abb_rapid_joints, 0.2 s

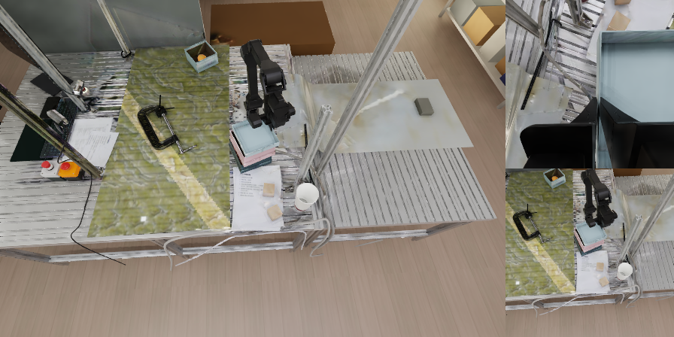R joints 17 79 84 -83 -1 -6, -78 246 237, -7 19 -98, 92 40 1, 2. Camera 2 865 1084, 0 -45 -89, -100 0 0
MoveAbsJ [17.3,79.2,84.2,-83.1,-0.5,-6.3], vmax, fine, tool0;
g_MoveTo 1.7;

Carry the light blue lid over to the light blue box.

MoveAbsJ [17.4,81.3,92.3,-89.0,-0.5,-6.1], vmax, fine, tool0;
g_MoveTo 1.4;
